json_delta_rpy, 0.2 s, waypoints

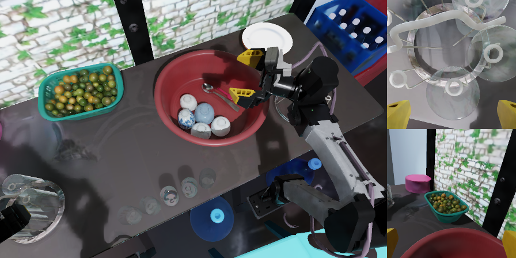R 316 -247 363, 64 77 5, 76 -64 11, 93. L 241 452 207, 37 11 -92, 22 -98 -3, 77. Camera 41 4 808, 37 -17 -91, -41 -91 0

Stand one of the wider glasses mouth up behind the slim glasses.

{"right": {"position": {"x": 0.0, "y": -0.1, "z": -0.2}, "rotation": {"roll": 0.0, "pitch": 0.1, "yaw": -0.1}, "grip": 1.00}, "left": {"position": {"x": -0.9, "y": 0.2, "z": -13.3}, "rotation": {"roll": -1.1, "pitch": 0.7, "yaw": 0.9}, "grip": 0.83}}
